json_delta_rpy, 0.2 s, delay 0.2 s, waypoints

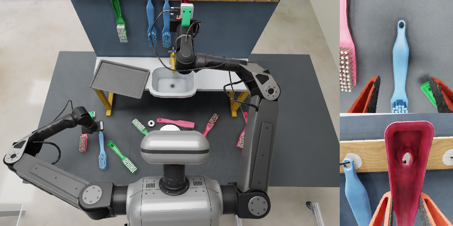R 641 -46 617, 100 -4 0, -4 -100 -2, 26. L 354 400 89, 1 -1 -100, 19 -98 1, 52. Camera -17 24 1172, 41 -2 -91, -2 -100 1

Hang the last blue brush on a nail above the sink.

{"right": {"position": {"x": 5.5, "y": 0.0, "z": -10.7}, "rotation": {"roll": -0.2, "pitch": 0.3, "yaw": 0.2}, "grip": 0.00}, "left": {"position": {"x": -1.7, "y": 2.1, "z": -52.7}, "rotation": {"roll": 0.0, "pitch": 0.0, "yaw": 0.1}}}
